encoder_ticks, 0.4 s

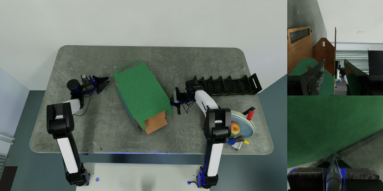R joints 6 127 90 -44 -48 -82, 426 -139 19, 1 74 -67, 100 0 2, 0. L joints 9 131 74 57 71 -90, 520 221 123, 48 -88 -1, 3 1 100, 35. Camera 15 13 959, 44 -1 -90, 2 -100 2
2113,3494,3074,1544,1499,1113,0,2149,3533,2886,2697,2850,1028,35

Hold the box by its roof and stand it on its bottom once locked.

2111,3491,3072,1551,1509,1115,0,2112,3546,2909,2690,2815,1027,35
